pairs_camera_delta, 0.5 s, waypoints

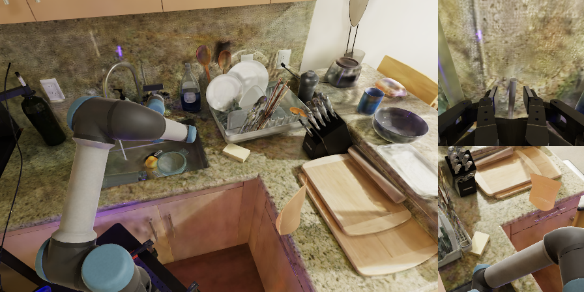R -327 -272 1305, -20 -42 89, 98 -16 15, 35. Camera 854, 0 -72 -69

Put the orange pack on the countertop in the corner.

position x=+30 y=+16 z=-119 rotation rx=-5.2 ry=+0.4 rz=-1.5 grip=+27
